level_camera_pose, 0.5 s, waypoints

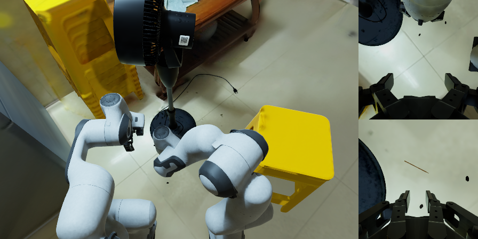R -94 1163 427, 0 100 2, -15 2 -99, 28. L -239 934 431, 3 100 -1, 4 -1 -100, 85. Camera 1243, -2 86 50, 100 2 0
R476791357500600502485502401028 L440733358503600499504499400085

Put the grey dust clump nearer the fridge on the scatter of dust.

R463799357500600500483500402028
